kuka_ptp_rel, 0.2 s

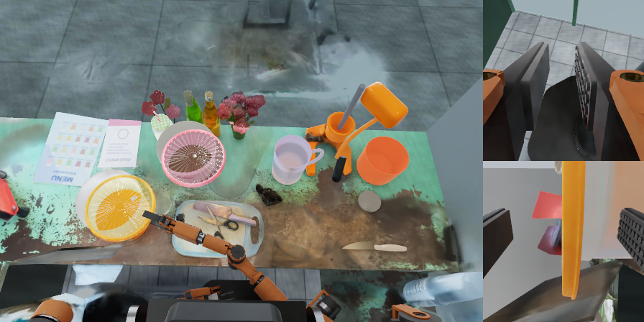R joints 111 -107 -131 -59 102 27 -12, 363 289 220, 34 94 0, 1 0 -100, 69. L joints -48 -89 140 -120 1 53 43, 137 10 -30, 18 -69 -71, -97 -26 1, 18. Camera 57 -14 1291, 44 -1 -90, 2 -100 2

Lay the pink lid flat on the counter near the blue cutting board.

R: GRIP(72.3)
L: GRIP(18.4)
